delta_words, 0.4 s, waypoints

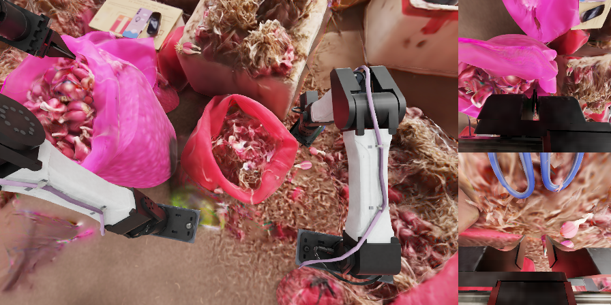R 215 839 282, 12 98 14, 77 0 -64, 44. L -411 371 354, -15 93 33, 43 -24 87, 0. Camera 871, -8 96 27, 100 8 0

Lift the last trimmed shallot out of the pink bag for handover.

R up 19 near 3 tipnear 1 tipleft 1 close 1 L right 2 up 14 near 6
